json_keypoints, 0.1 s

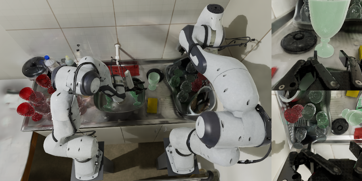R 482 -352 402, 15 0 -99, 0 100 0, 88. L 471 -103 53, 21 -90 -38, -97 -23 0, 54. Camera -153 5 1174, 46 -3 -89, -5 -100 0
{"right": {"points": [464.5, -351.9, 520.5, 482.3, -405.7, 401.7, 481.8, -297.9, 401.8]}, "left": {"points": [446.3, 5.1, 98.8, 434.9, -111.3, 52.9, 507.2, -94.5, 52.6]}}

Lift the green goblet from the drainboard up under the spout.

{"left": {"points": [447.8, 0.2, 96.8, 436.5, -116.3, 51.1, 509.1, -99.4, 50.9]}}
